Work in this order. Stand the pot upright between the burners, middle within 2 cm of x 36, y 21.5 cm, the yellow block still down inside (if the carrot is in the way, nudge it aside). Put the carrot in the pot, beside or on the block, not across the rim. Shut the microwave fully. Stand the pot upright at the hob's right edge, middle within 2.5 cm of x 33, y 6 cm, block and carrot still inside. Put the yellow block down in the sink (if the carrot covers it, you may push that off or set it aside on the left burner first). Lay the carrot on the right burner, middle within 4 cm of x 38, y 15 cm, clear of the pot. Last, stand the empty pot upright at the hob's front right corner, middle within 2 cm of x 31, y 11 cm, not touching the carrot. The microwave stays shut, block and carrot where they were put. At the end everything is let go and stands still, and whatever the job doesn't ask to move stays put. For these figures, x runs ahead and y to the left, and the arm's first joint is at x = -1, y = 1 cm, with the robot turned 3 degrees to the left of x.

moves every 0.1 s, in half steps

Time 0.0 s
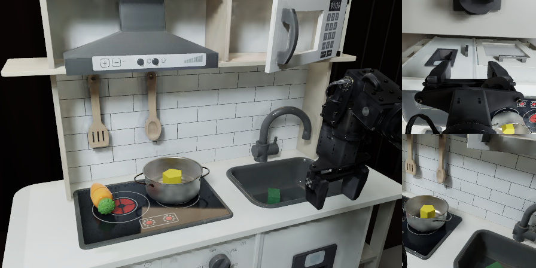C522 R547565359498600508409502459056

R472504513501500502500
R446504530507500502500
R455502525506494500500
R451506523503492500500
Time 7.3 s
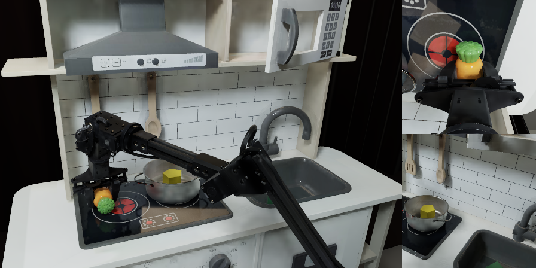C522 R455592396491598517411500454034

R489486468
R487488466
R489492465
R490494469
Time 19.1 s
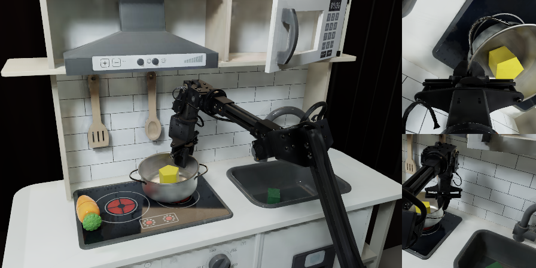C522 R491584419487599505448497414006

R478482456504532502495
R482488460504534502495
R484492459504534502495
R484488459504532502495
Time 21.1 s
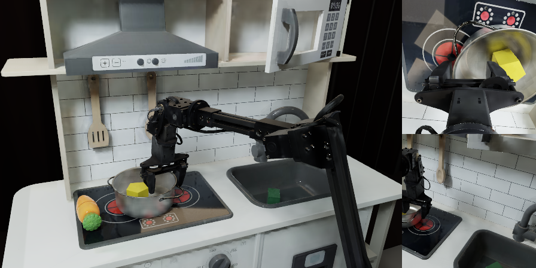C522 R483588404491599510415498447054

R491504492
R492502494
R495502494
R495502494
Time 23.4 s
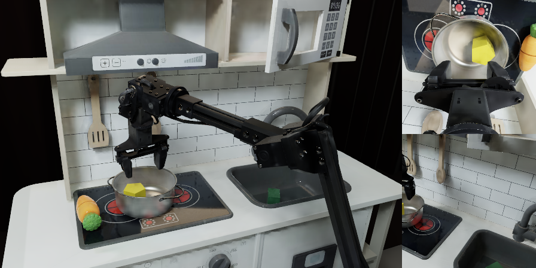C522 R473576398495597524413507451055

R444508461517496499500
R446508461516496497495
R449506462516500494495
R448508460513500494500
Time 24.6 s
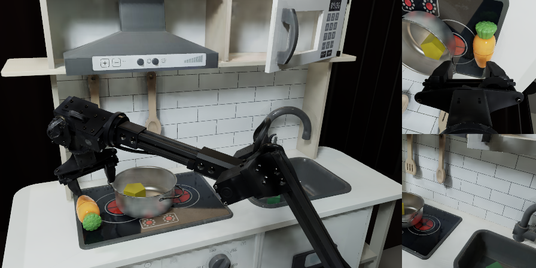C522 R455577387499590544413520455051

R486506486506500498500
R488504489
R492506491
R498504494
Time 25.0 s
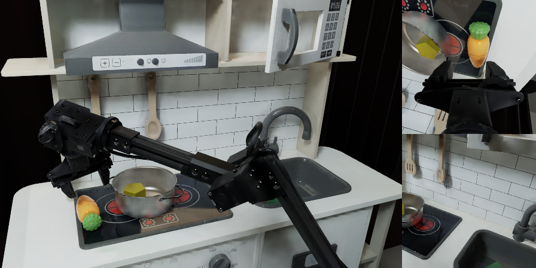C522 R453577385499589545413521456051

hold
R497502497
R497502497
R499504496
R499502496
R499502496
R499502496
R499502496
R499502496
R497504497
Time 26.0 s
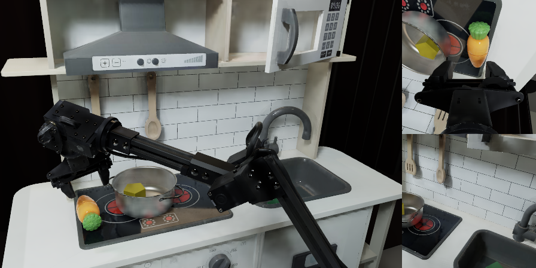C522 R453577385499589546413522456051

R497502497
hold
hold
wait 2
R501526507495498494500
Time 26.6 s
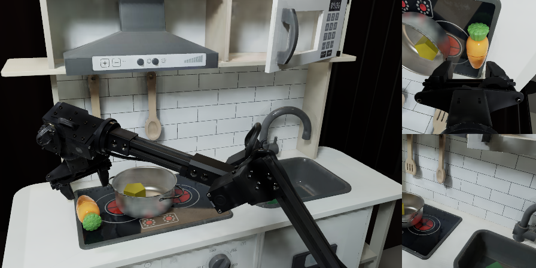C522 R453578385500589546413522456051

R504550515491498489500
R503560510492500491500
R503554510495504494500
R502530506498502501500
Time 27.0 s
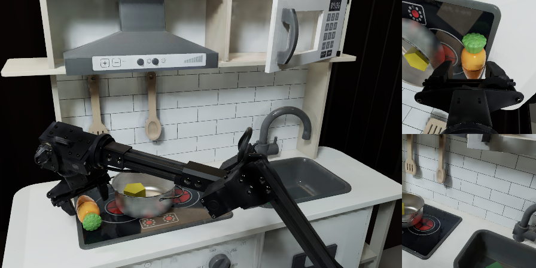C522 R452586385504590544415526455051

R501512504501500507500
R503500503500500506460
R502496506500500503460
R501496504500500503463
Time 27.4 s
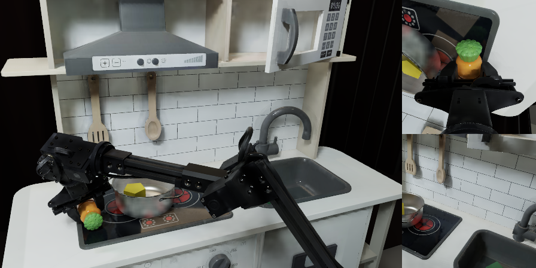C522 R452590385504590544415526454034

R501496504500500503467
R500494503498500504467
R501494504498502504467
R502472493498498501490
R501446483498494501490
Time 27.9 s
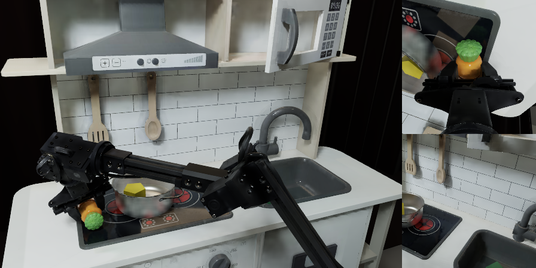C522 R453588385506590544415527455033

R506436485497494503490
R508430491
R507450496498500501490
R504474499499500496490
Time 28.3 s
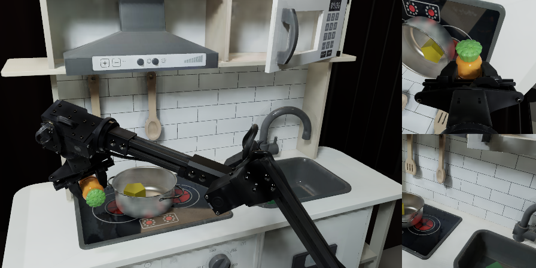C522 R455576384505590543415526455033

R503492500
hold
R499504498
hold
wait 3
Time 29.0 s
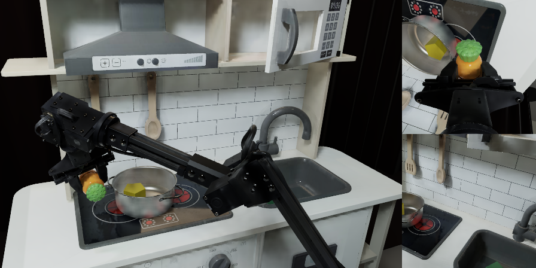C522 R455575384505590543415526455033

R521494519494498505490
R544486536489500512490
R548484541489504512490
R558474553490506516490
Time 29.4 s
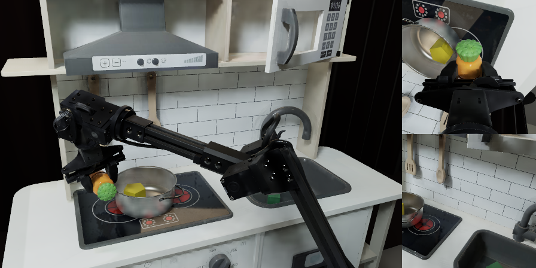C522 R460575386500593537416520450033

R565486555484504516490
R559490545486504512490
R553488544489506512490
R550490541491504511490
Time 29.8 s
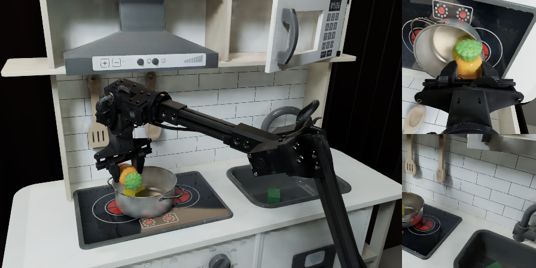C522 R469575393495596527415510448033

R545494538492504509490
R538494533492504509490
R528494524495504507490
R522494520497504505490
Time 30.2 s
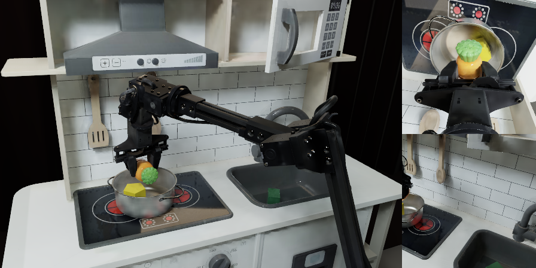C522 R474575397492597523415505448033

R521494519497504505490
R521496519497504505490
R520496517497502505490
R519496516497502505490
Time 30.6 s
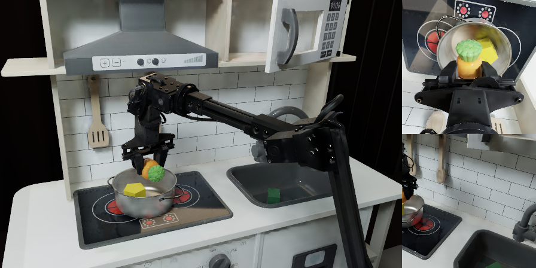C522 R477575399490598520415502448033

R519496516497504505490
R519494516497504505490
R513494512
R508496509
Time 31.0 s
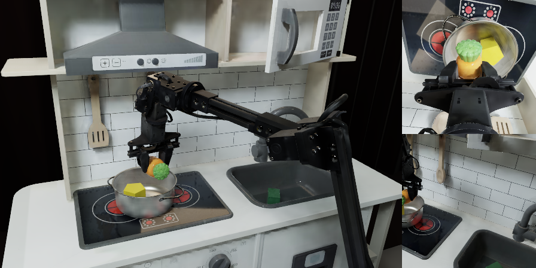C522 R479575400489598518414500449033

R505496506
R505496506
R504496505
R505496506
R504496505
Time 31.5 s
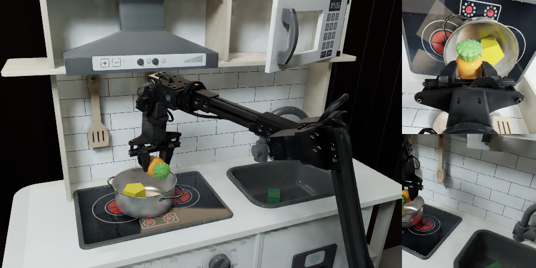C522 R479575401489598518414499449033

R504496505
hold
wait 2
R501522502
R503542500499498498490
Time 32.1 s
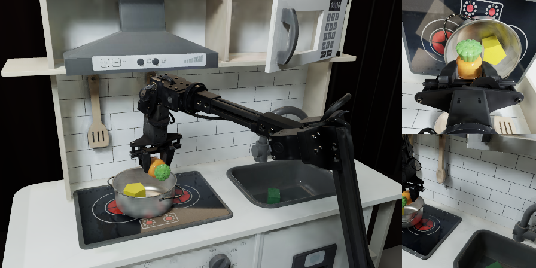C522 R479577401488598519414499449033

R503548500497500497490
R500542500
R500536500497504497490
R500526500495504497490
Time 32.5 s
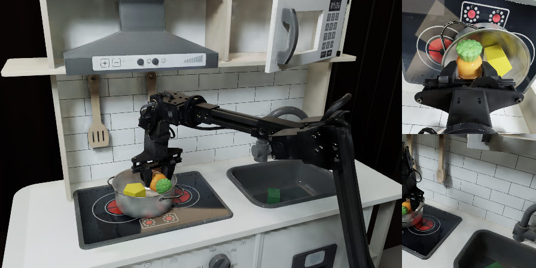C522 R480583401489598518414499448033

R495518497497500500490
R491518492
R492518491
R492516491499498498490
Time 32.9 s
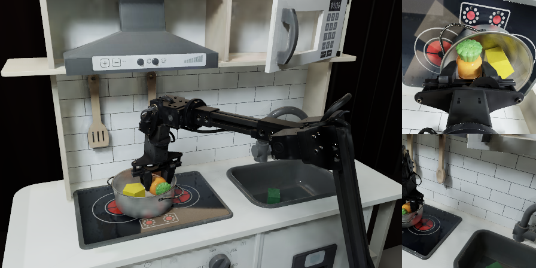C522 R480586401488598518414499449033

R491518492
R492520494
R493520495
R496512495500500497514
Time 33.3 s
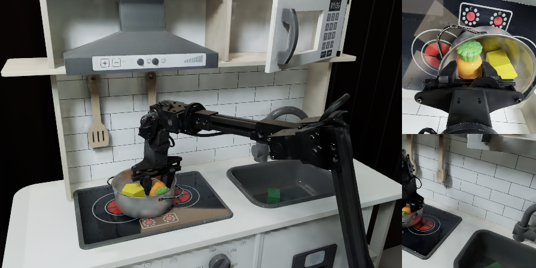C522 R479588401488598518414499449033

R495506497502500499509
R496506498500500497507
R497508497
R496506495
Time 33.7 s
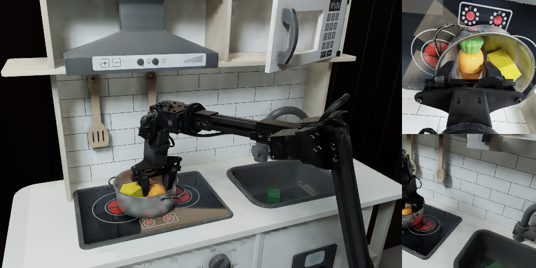C522 R479588401488598518414499449041

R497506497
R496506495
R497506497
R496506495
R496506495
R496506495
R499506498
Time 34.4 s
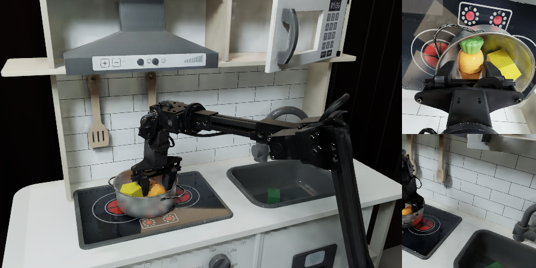C522 R479588401488598518414499449041

R497504497
R497506497
R497504497
R497506497
R497504497
R497506497
R497506497
R496504495
R497504497
R496462495501498502500
R496422495503496503500
R528416500507500505495
R559430505511504504495
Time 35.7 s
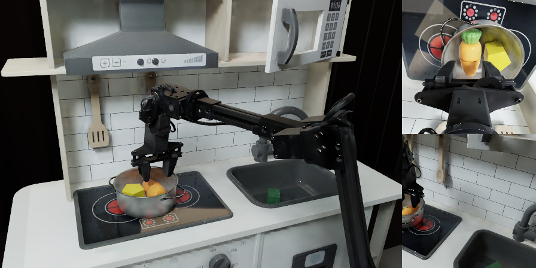C522 R481579400487597519414498449038

R577446501515506506490
R579458501521506509492
R583464506522506510495
R581462503522504510492
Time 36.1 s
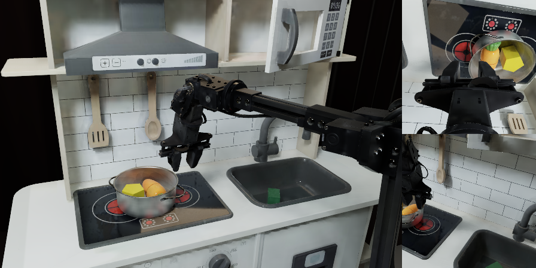C522 R494573399483594528413499450028

R584462500521506509493
R584464500522506508500
R557474502515504506500
R558474501515506506493
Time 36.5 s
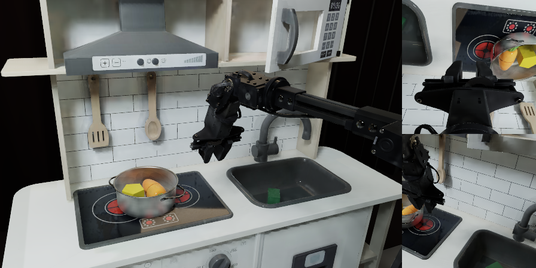C522 R506568399479590538412500453021

R568474500518504509493
R581470497521506509495
R557474499514508507500
R554476499512506508493
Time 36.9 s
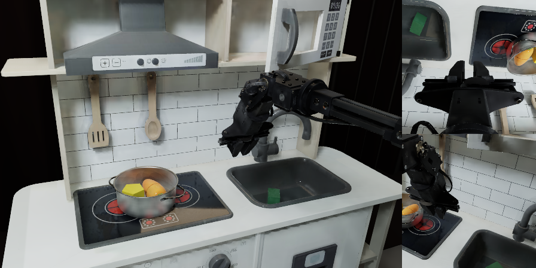C522 R518565399477585547411501454014

R564474498515504508494
R580470498518510509500
R557476499514508507500
R569460507516508507500
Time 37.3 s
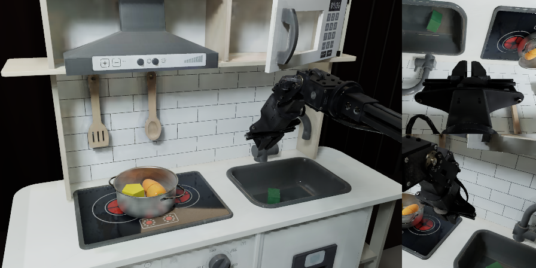C522 R529560399474580555411501455009

R588444515521506509500
R602434531518512509500
R600436544514514507500
R585434554508512506491
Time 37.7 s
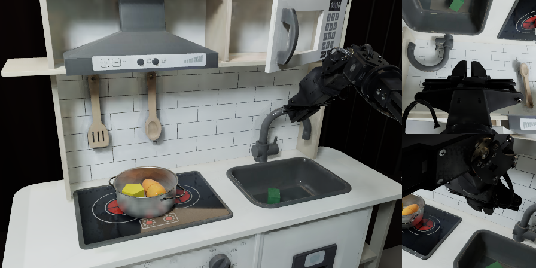C522 R544547404470570565410501457005

R573434559504510505491
R561432566503506503500
R554432567503504503500
R545450559501504504500
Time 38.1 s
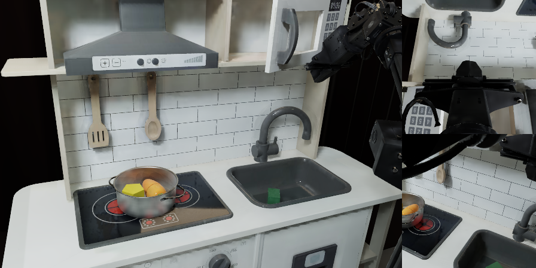C522 R554532416470567568408501460000

R537464547500506506500
R525484526497504505500
R512500511
R506504500
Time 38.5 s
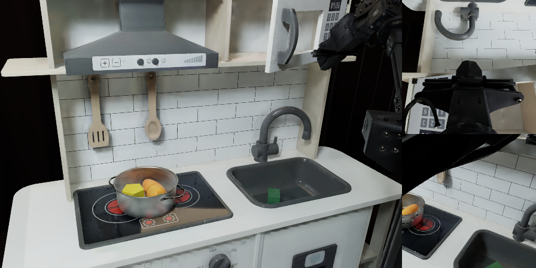C522 R557528420470566568408499461000

R503500500
hold
R504500499
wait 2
R480496520502500499500
R457494539
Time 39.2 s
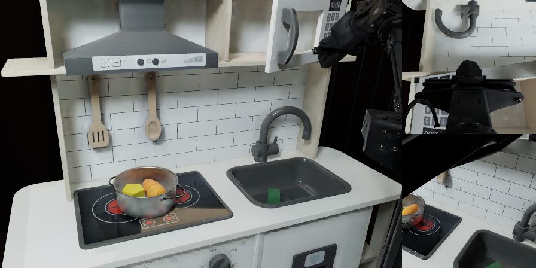C522 R557527422471566569407498463000

R466498531
R457504533499494496500
R460502536497496497500
R462504529499494498500
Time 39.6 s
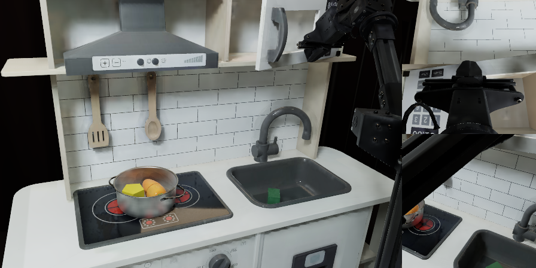C522 R552526428471566569407498463000

R466510528497494500500
R474506528
R476506528
R477510525
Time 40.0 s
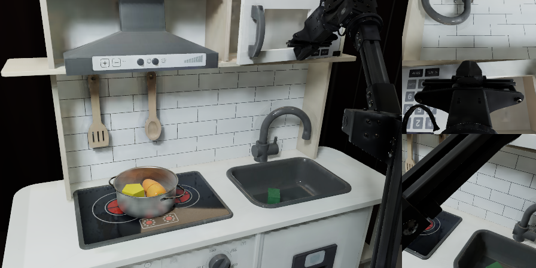C522 R548526433470566569408497462000

R482508515
R485508513
R486504514
R484504516
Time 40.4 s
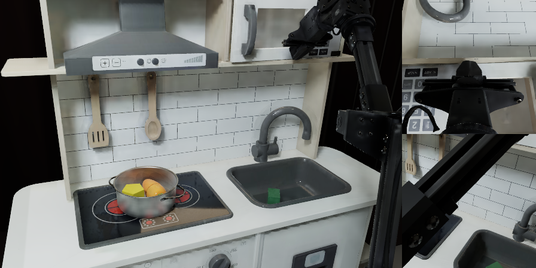C522 R547526435470566569408497462000

R483506517
R485506513
R488506508
R490506503
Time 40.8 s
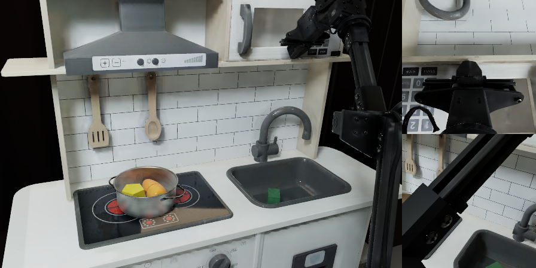C522 R546526437470566569408497462000

R490504503
R490504503
R490506503
R490504503
R490506503
R490504503
R490506503
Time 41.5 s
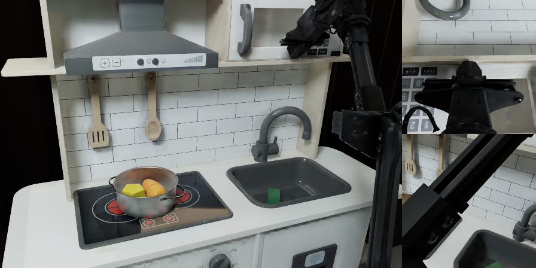C522 R546526437470566569408497462000

R490504503
R490506503
R488506502
R490506503
R490504503
R485508473502498496500
R482514445503496495500
R481500443506494495500
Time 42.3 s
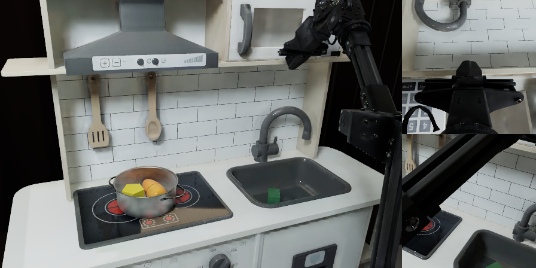C522 R545531433470568567408496462000

R472504445499494493514
R461518444492496491506
R451530442487496490500
R464512460495496494500
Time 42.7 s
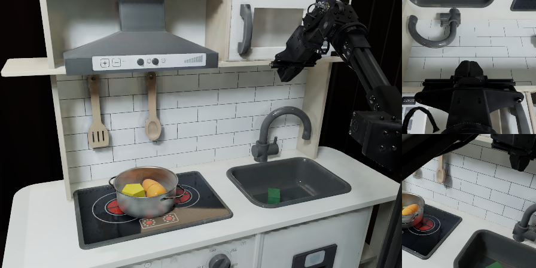C522 R539536424472574561408498461003

R460520474491492492505
R452540478480494488506
R449544480477492488505
R445542475478490487500
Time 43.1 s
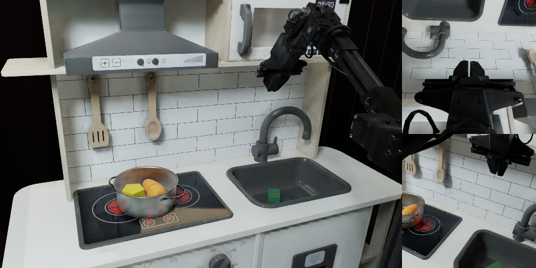C522 R533540419475581553409499459006

R443546472476490484500
R440546472474490485500
R434542472477490485507
R436542470476490484507
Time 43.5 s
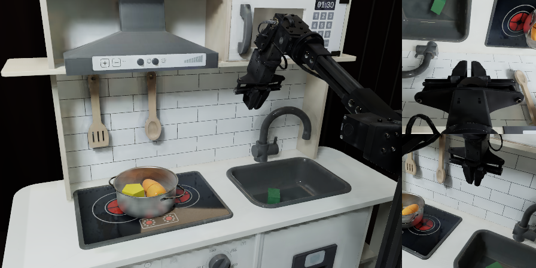C522 R523549414481591537410499456011

R434538472477488485500
R437542472477488485500
R437544472477490485500
R443540472480490486500
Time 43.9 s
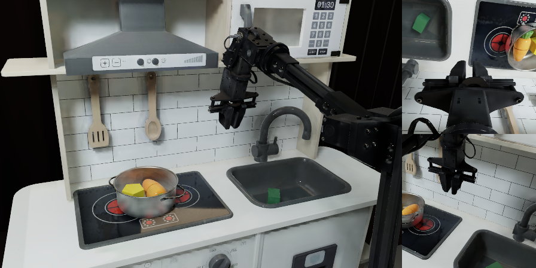C522 R513558408487597519412498452013

R442542475481490487507
R438546476481490487507
R435548476481490487500
R456534482487492490500
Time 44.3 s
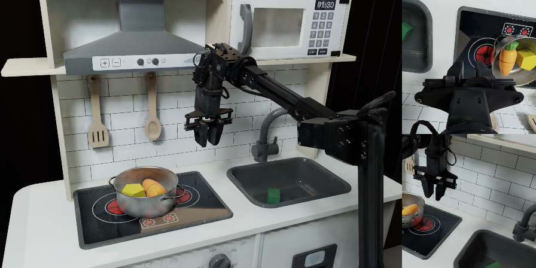C522 R503566405494600506414498449019

R454534492495494497500
R451534497
R449536499
R455532496499494498500
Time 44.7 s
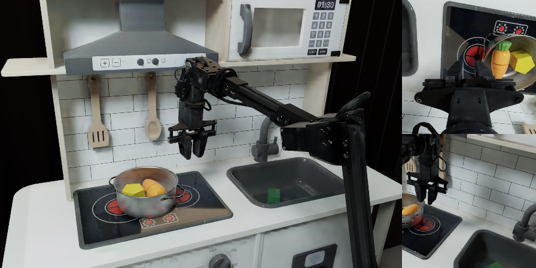C522 R496572404496600503414498449019

R463522497500494500500
R469520500
R474516501
R477514501504496499500
